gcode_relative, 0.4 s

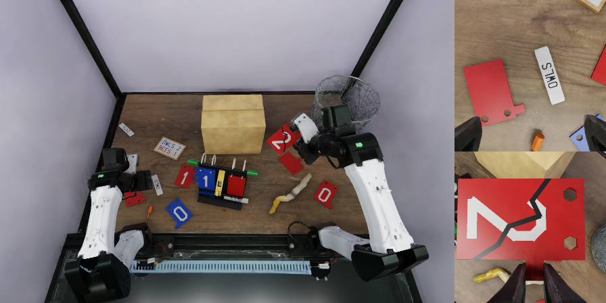R 251 -211 297, 52 32 -79, 65 -75 12, 13. L 204 336 123, 41 0 -91, 12 -99 6, 79. Camera -172 3 959, 52 1 -86, 0 -100 -1

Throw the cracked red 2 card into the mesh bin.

T1 G91 G1 X27.6 Y-35.2 Z11.1 A1.1 B-0.1 C-7.2 S0.0
T2 G91 G1 X1.6 Y23.5 Z-30.2 A0.1 B5.6 C5.5 S86.3
